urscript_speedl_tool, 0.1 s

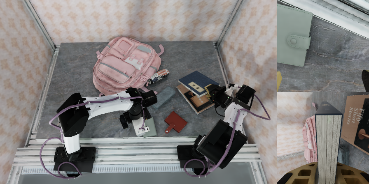R 341 797 465, -45 44 78, 25 90 -37, 14. L -18 883 319, 1 100 -7, -92 -2 -40, 96. Camera 957, 0 87 49, 100 1 0

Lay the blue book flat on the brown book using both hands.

speedl(in_tool([0.073, 0.079, 0.000, -0.01, 0.20, 0.10]), a=5) # right
rq_move(255) # right
speedl(in_tool([0.038, -0.057, 0.033, -0.05, -0.05, 0.30]), a=5) # left
rq_move(1) # left
